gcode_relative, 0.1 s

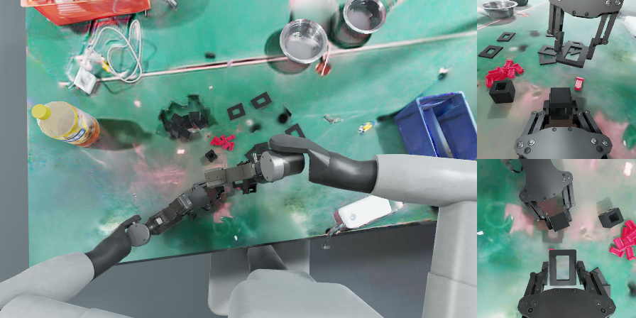R 308 111 79, -7 32 -94, 97 25 1, 43. L 284 183 21, 55 -78 -29, -81 -58 0, 30. Camera 258 118 857, 14 1 -99, 5 -100 0

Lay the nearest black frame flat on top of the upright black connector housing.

T1 G91 G1 X-2.9 Y10.2 Z-0.1 A0.0 B0.1 C-5.8 S32.8
T2 G91 G1 X0.0 Y0.0 Z0.0 A0.0 B0.0 C0.0 S24.7
